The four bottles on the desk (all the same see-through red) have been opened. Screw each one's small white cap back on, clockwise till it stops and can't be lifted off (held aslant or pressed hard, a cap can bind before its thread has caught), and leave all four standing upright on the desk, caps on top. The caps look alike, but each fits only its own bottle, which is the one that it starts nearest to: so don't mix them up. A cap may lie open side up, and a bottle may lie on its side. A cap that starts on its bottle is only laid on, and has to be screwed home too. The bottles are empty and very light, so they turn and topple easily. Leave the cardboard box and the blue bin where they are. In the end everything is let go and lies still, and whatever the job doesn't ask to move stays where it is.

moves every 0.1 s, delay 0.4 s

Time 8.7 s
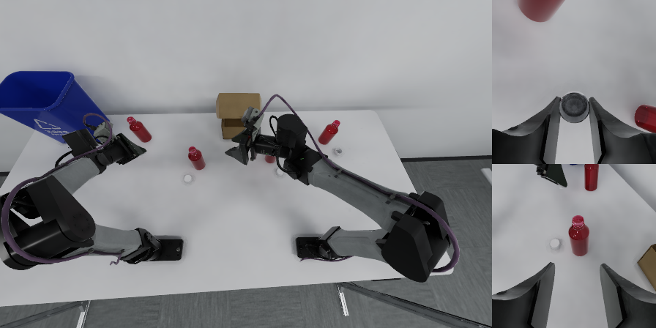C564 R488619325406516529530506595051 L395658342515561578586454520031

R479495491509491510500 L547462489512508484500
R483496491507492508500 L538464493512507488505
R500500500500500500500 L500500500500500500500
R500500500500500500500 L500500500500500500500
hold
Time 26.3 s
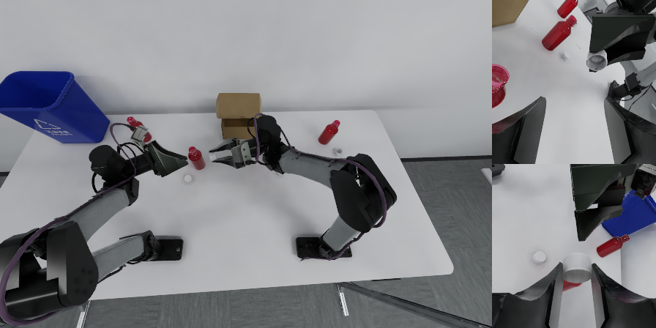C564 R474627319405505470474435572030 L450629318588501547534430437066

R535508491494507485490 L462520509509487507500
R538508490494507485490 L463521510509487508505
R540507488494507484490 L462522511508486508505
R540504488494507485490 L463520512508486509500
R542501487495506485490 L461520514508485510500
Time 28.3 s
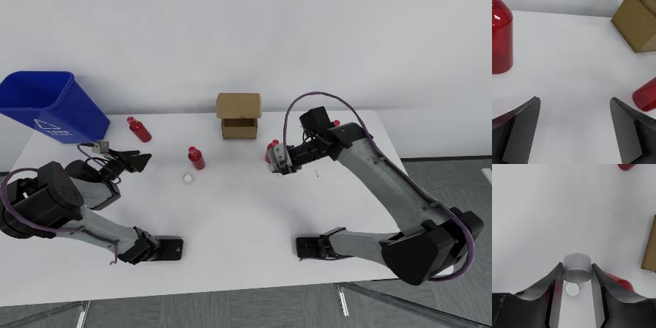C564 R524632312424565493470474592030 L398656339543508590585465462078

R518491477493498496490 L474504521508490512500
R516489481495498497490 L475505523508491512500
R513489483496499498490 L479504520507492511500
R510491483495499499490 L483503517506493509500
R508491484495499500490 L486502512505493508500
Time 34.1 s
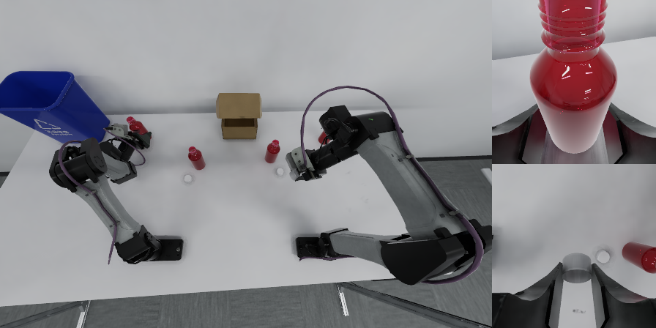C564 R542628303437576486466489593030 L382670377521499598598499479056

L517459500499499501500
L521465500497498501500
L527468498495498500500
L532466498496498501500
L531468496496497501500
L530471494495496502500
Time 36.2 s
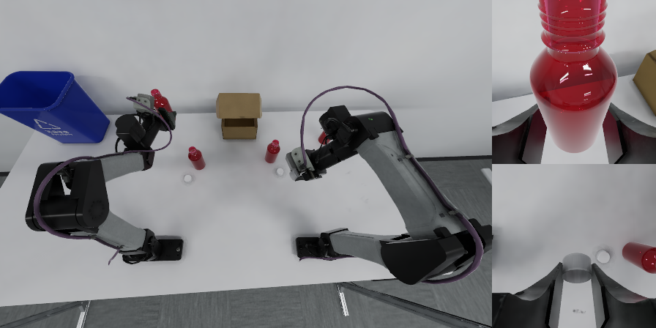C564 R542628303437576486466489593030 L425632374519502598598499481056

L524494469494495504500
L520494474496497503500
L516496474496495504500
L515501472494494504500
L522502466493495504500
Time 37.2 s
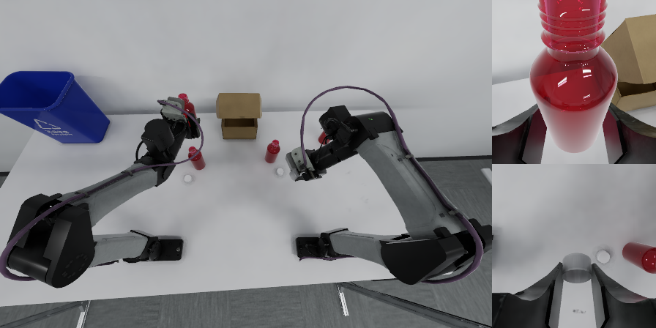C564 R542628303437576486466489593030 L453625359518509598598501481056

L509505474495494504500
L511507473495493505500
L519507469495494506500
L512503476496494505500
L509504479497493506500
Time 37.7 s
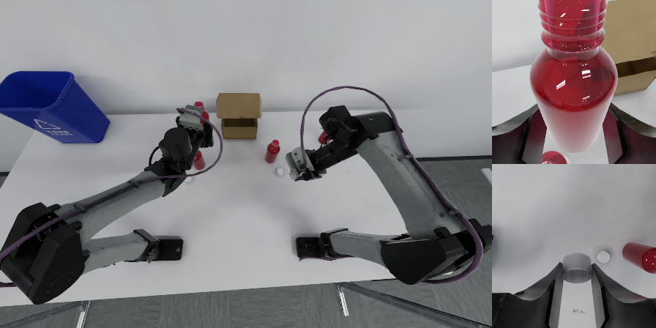C564 R542628303437576486466489593030 L465625351517514598598504483056

L512505480497493507500
L521510476497494509500
L515510481496495509500
L510513483497494510500
L510513482498493511500
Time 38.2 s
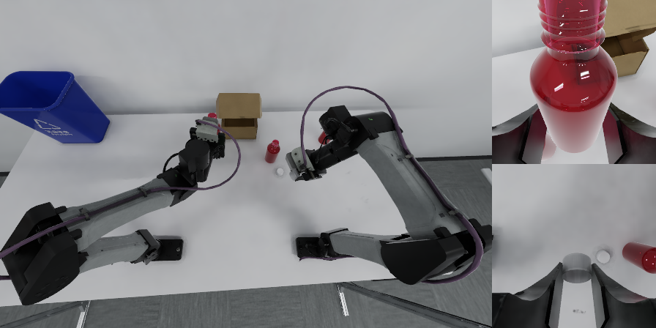C564 R542628303437576486466489593030 L475628341513519597598509485056

L518516478498494512500
L513513482498495511500
R499500501 L509514483499495512500
R498500501 L508515482501494513500
R498500502500499499500 L515520477501495515500
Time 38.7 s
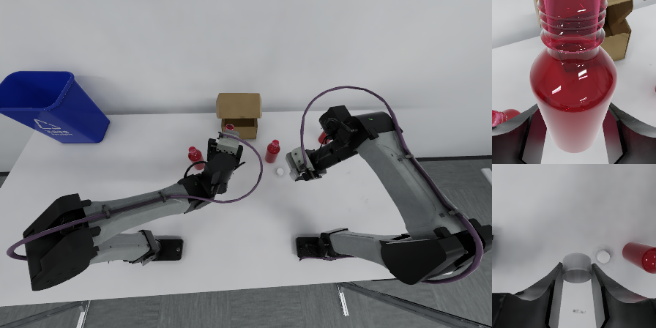C564 R542628303437576486466489593030 L486633334510522597598516486056

R498500502 L510516482500496513500
R493500505500499498500 L507516483501496513500
R489500508501499496500 L505516483503495514500
R485500511501499495500 L511521478503496517500
R490497513503500495500 L507518481502497515500
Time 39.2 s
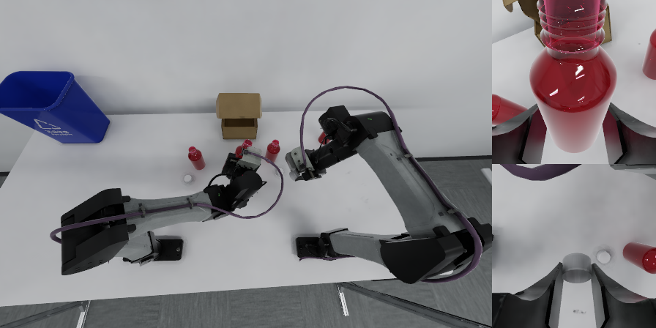C564 R542629303437576485466490593030 L499642324508524597594530485056

R490497516504501496500 L502515484503496514500
R491497517504502496500 L498512487504495513500
R490498517504501496500 L499513487504496513500
R491498516504501496500 L498514486503497514500
R493497515504501497500 L496510490503497513500
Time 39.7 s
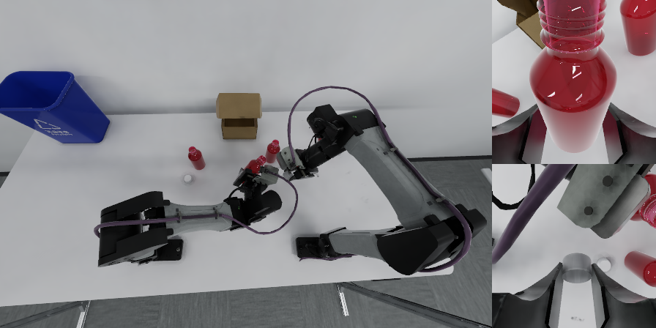C564 R537630303439577480463494593030 L507650317506523597590541485056

R495496513505501497500 L494505493503497511500
R496496513505502498500 L493504495502497510500
R496496512505501498500 L492504495502497510500
R496496512504501498500 L493504495502497510500
R496496511504501498500 L492505495502497510500
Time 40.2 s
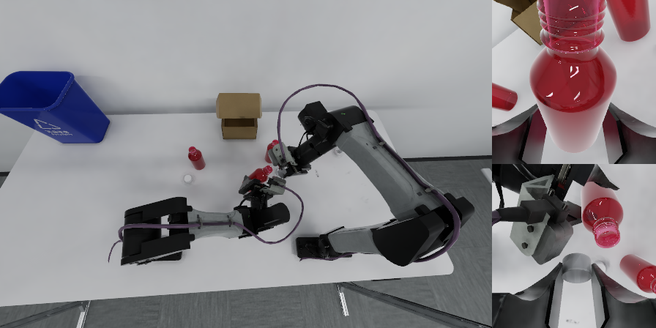C564 R533632307441578480462496593030 L511656311503520598586550487056

R496496511505501498500 L492506495502497511500
R496495511505501498500 L492504496502497510500
R497495510505501498500 L490502498502497509500
R499495509504501498500 L489500499502498509500
R499494509504501498500 L488499500502498508500
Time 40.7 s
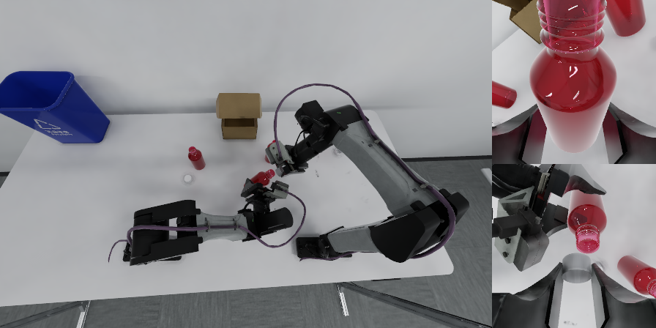C564 R531633308441578480463496593030 L513658309502518598584553488056

R500494508504501498500 L489499500501498508500
R500494508505500498500 L489499500501498508500
R500495506504500498500 L490500500501498508500
R500497504 L491500500501499506500
R500499503 L494500500500499505500
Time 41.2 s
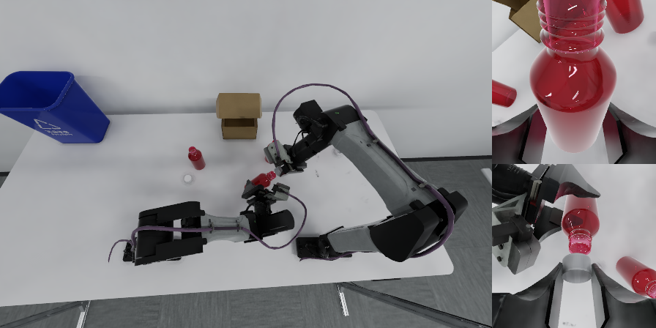C564 R531633309441578480463495593030 L514659308502518598583554489056

L495500500500500503500
L497500500
hold
hold
hold
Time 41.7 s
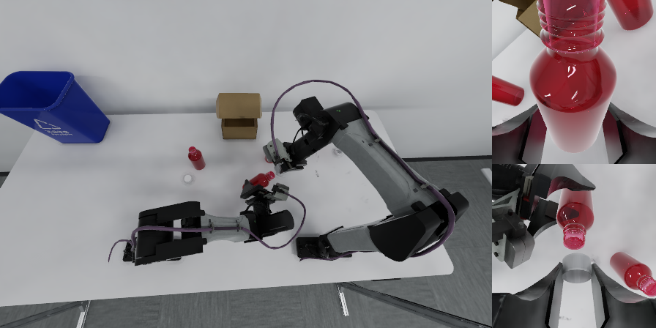C564 R530631310442580483463493593030 L512659308499517599581558491056

hold
hold
L501498500
L501498500
R498502499500500501490 L501498500
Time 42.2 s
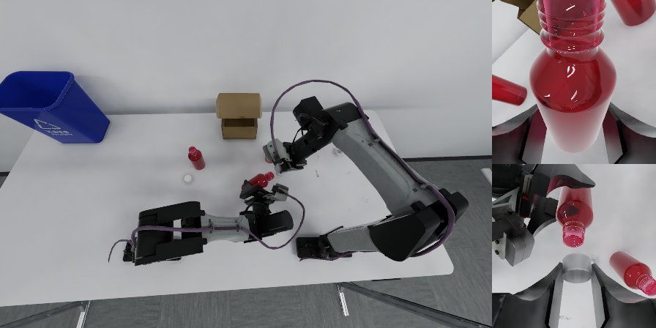C564 R530631311442580484463492593030 L511660308499517599579561490056

R497504498 L502498500
R494509496 L502497500
R492515492500501501490 L502497500
R491519490 L502497500
R491517491 L502497500
R494507496502502502490 L502498500
R495505497503502502490 L501498500
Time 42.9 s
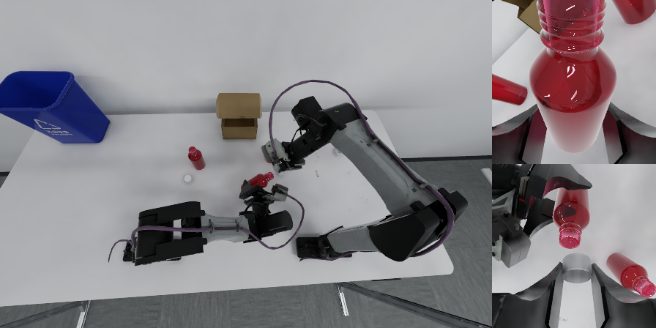C564 R529632311442580484463491592030 L510660308499517599578561490056

R496505496503502502490 L501498500
R496505495502501502490 L501498500
R494504497503501502490 L501498500
R495503497502501502490
R495504497502501502490
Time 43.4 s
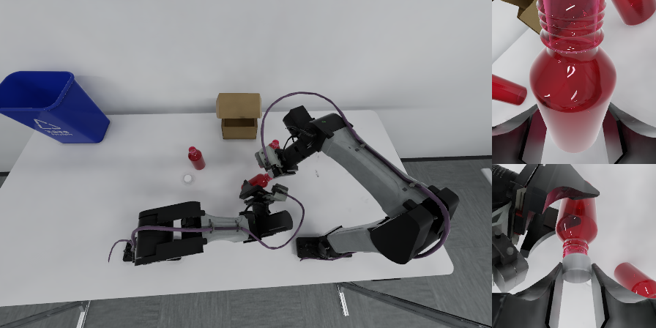C564 R526639309443580483464494593030 L511660308499517599579561491056

R495505497502500502490
R494506496502500502490
R495505496502499502490 L502499500
R495504496 L503498500
R495504496489514500490 L503498500
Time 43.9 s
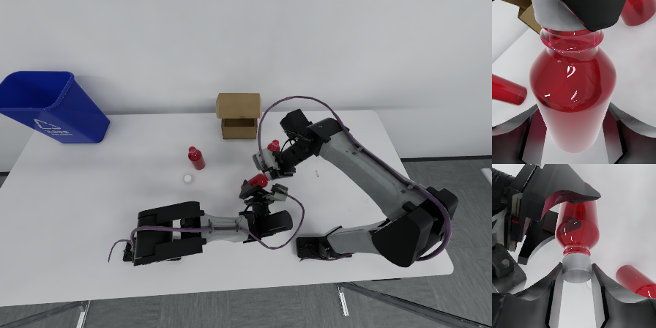C564 R525641308442580484465494593030 L510659308499517599579560491056

R495503497477530497490 L503498501
R495503497467543495490 L503498500
R495503498461551494490 L503498500
R495503497470538497490 L503498500
R495503497481524499490 L503498501
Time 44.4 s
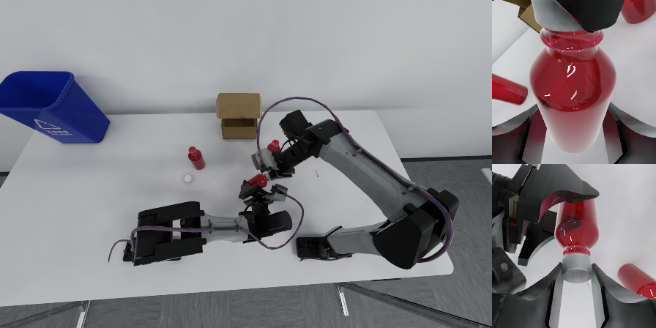C564 R524641308443581486472497596030 L510660308499517599579561491056

R495502497489512501490 L503498501
R495502497493506502490 L503498501
R495502497495503502490 L503498500
R495502497496502503490 L503498501
R496503497497501503490 L503498500
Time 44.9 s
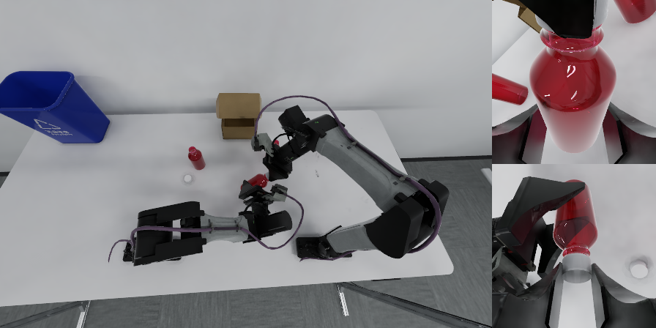C564 R524641308443581487516527595030 L510660308499517599578561490056

R496502497497500503490 L503498500
R496502498498499503490 L503498500
R496502498498499502490 L503498500
R496502498 L503498500
R496502498 L503498500
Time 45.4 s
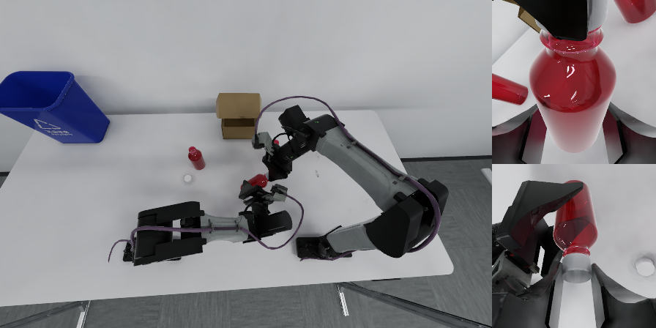C564 R524641308443581487521530593030 L510660308499517599578561490056

R496502498 L503498500
R496502498 L503498500
R496504498495504501490 L503498501
R496505499490511500490 L503498501
R496505499477527497490 L502498500
R496505500467542495490 L502498500
R496505500459552493490 L502498500
R496505499456556491490 L502498500
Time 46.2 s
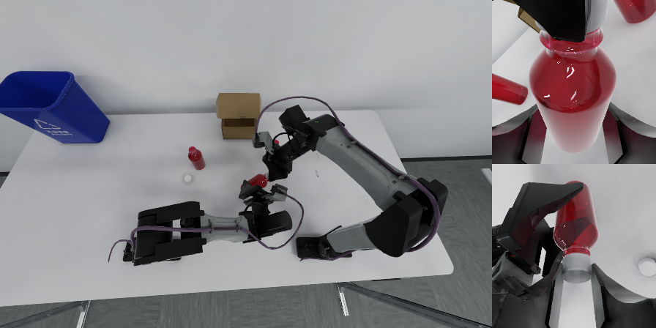C564 R524641308442581487524533591030 L510660308499517599578561490056

R497504499455558490490 L501498500
R497504499454559490490
R498504499454560489490
R498505499453561489490 L498501500
R499506499461550491490 L498501500
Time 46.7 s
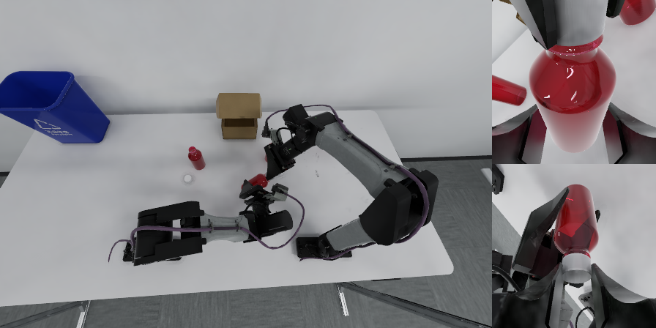C564 R524642308441579485568559544030 L511659308499517598579561490056

R501508499470540492490 L498502499
R501507499471539492490 L498501499
R501506498468544490490 L498501499
R501506498464549489490
R501506497461552488490
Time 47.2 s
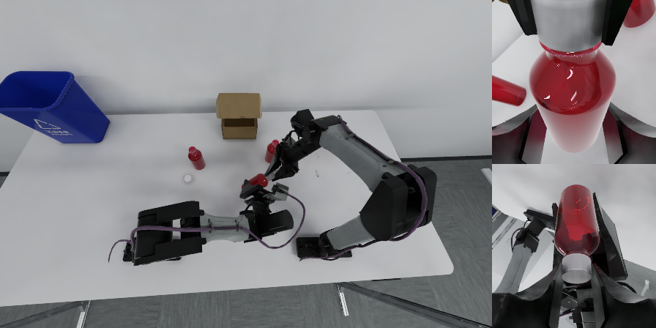C564 R524642308440578483576549458030 L511659309499517599579560490056

R501505498459554487490 L498502499
R502503498457556487490 L497502499
R503502498468542490490 L496502499
R503501498480527492490 L495503499500499503500
R505499498490515495490 L495503499500499504500
